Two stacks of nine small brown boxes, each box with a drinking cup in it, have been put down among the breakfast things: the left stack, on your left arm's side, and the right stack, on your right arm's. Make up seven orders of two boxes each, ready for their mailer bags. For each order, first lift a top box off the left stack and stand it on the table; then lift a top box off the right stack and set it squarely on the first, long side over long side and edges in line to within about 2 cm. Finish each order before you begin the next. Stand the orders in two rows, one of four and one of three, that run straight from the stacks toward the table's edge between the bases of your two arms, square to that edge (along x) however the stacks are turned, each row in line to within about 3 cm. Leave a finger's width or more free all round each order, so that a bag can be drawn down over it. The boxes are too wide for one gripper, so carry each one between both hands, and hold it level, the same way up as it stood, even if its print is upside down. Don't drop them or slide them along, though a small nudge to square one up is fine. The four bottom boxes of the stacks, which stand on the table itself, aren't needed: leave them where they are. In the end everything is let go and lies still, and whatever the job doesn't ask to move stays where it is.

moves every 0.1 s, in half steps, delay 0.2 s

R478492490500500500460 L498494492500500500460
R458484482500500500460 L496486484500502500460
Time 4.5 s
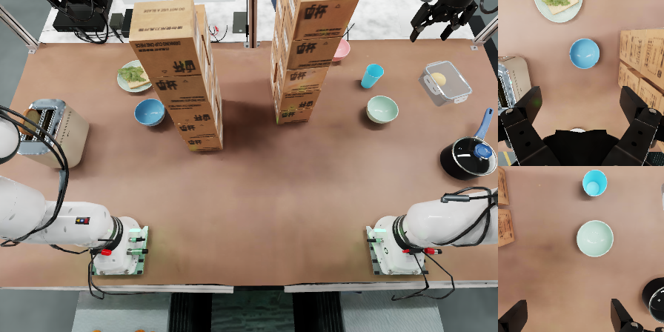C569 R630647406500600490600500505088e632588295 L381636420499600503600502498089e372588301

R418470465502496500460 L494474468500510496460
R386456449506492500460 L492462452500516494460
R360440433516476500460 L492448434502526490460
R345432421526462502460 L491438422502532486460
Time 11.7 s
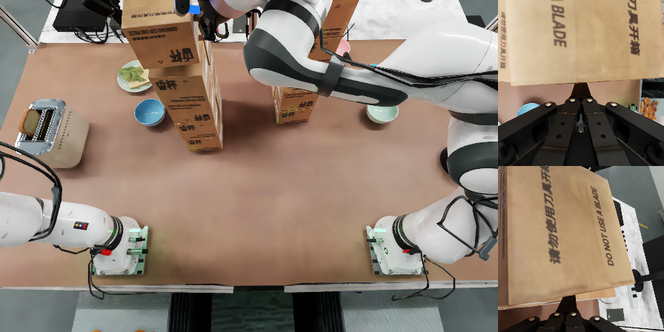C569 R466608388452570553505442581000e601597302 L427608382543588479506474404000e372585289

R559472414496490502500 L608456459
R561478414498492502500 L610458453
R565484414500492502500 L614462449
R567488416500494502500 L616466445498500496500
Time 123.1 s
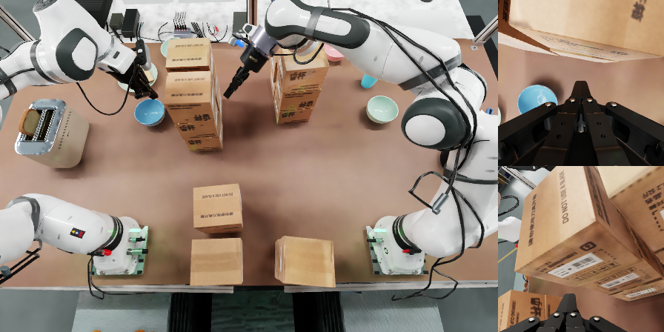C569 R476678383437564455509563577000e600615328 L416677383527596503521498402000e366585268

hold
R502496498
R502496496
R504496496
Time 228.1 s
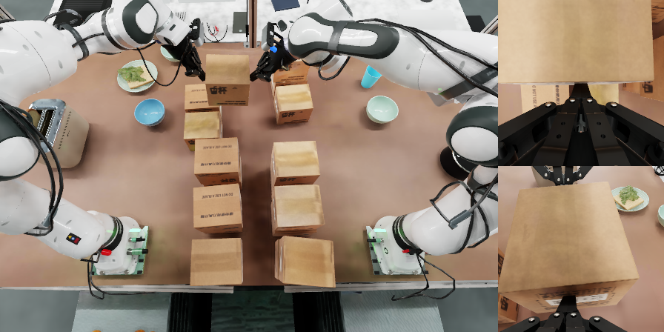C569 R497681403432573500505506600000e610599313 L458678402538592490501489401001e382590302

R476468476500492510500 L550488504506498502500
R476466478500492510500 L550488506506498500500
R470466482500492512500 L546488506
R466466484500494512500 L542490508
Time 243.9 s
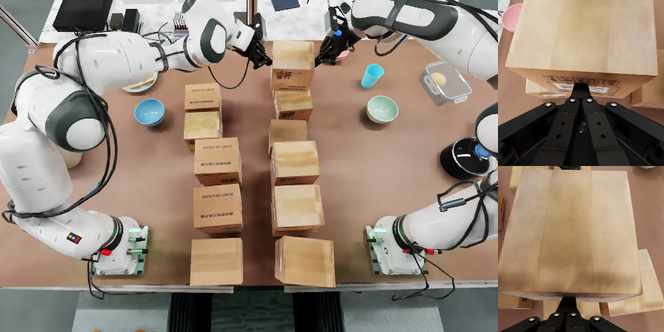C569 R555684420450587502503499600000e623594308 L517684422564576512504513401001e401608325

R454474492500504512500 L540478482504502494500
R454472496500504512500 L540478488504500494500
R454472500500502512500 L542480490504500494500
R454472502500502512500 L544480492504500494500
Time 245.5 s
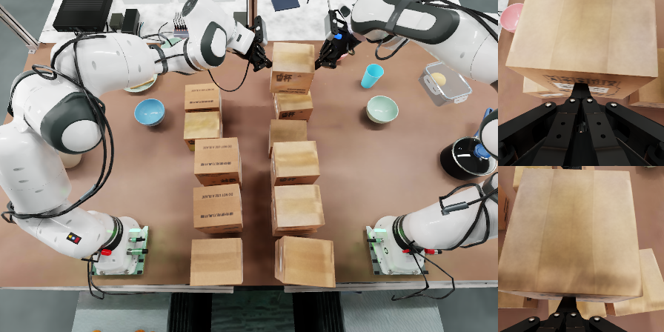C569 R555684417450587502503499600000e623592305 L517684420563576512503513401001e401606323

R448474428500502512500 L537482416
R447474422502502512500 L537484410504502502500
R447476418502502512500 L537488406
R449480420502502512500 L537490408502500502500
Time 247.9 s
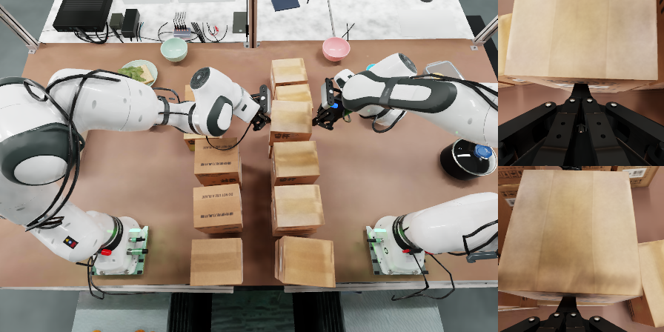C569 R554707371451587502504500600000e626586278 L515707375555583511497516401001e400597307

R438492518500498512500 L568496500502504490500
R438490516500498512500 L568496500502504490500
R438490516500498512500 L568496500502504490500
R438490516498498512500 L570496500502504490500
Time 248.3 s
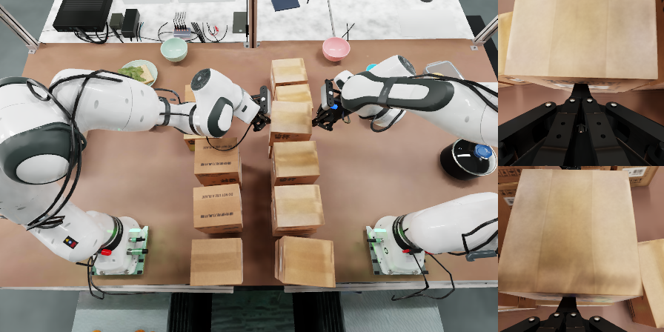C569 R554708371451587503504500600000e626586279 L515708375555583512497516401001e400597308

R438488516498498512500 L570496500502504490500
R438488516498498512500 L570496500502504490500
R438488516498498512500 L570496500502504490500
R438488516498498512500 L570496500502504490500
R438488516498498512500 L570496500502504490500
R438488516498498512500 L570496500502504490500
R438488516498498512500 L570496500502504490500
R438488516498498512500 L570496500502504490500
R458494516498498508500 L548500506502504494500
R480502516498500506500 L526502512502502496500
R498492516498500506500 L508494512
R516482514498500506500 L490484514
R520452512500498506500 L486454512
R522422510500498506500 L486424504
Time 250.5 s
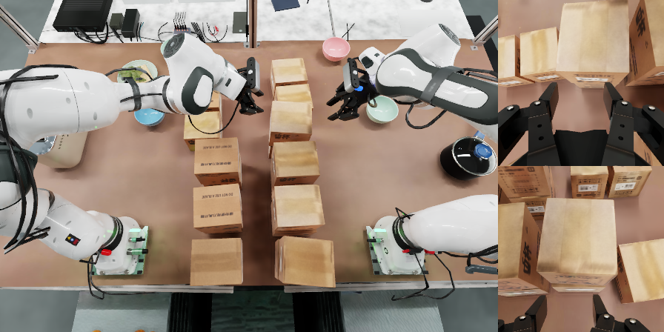C569 R565681369452588503504499600059e633587259 L506678376557581511497515401062e388588293

R524416506498502504510 L470442500502500506507
R510442508 L488470502
R498458512 L500488502
R496466514 L506494504
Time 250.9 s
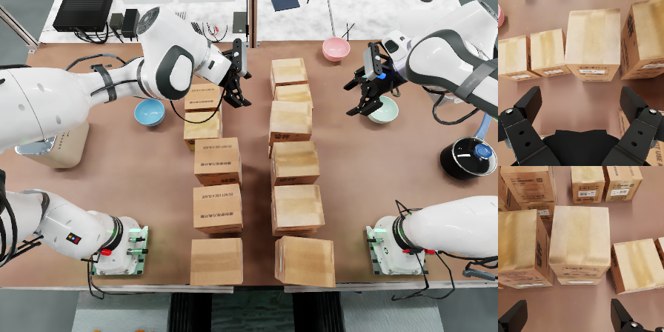C569 R571668368452588504504498600088e635589251 L498664376557581511497515401089e381586284

R494466514 L508492506
R494466514 L510488506
R494468514 L512486506
R494476514 L512486504
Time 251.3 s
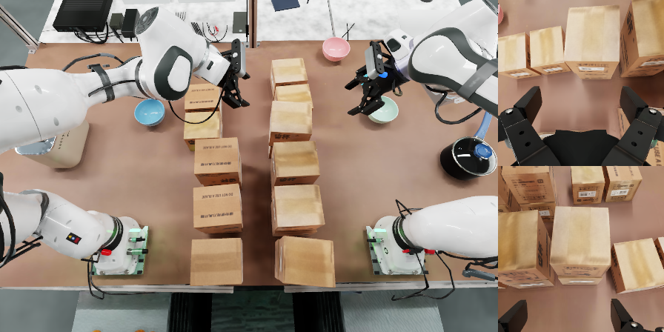C569 R572667368452587504505498600088e635589250 L497665376556582511498515401089e381586283

R494490510 L512490504
R494500508 L510496502
R494508504 L508502502
R494508502 L506506502
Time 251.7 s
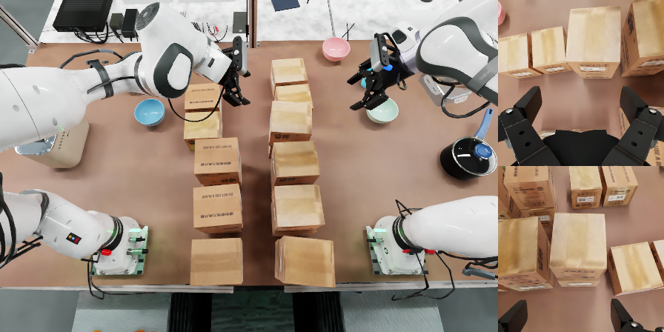C569 R572663369450587504505498600088e635589251 L498663376555583512497516401089e381586283

R496504500 L506506504
L504506504
L504504506
L504502504
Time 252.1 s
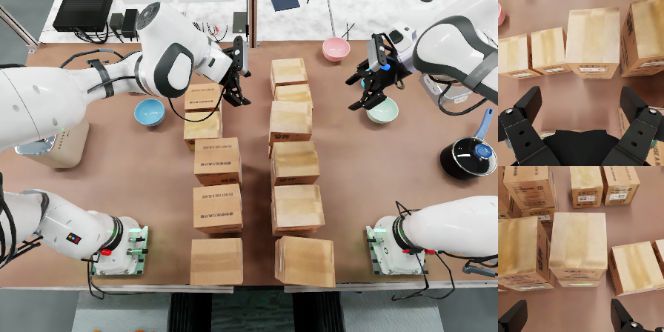C569 R571664369451587502505500600088e635589253 L498663376555583512497516401089e381586283

L502500504
hold
hold
hold
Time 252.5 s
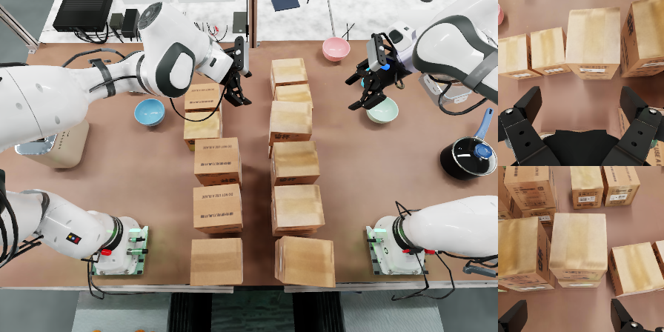C569 R571664369450587502505500600088e635589253 L499663376555583511497515401089e382586284

hold
hold
hold
hold
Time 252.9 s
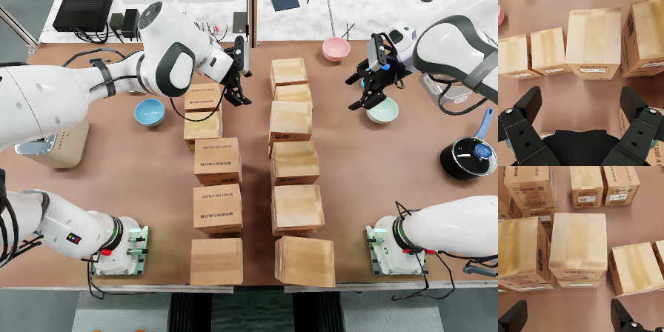C569 R571664369450587502505500600088e635589253 L499663376555583511497515401089e382586284

hold
hold
hold
hold
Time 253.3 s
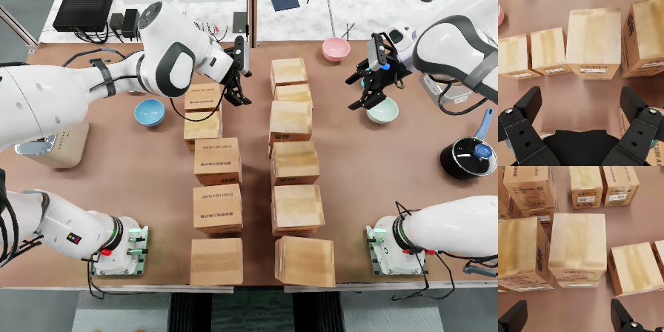C569 R571664370450587503505500600088e635589253 L499663376555583511497516401089e382586284

hold
hold
hold
hold
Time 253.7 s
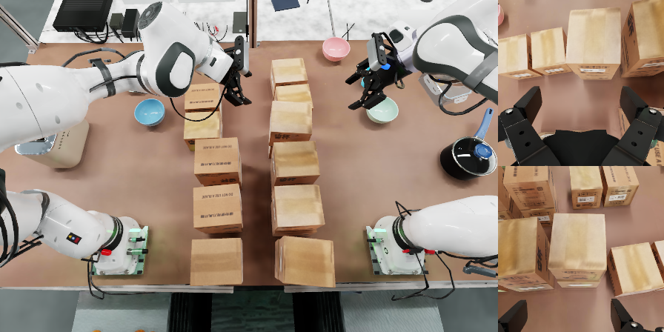C569 R571663370450587503505499600088e635589253 L499663376555583511497516401089e382586284

done
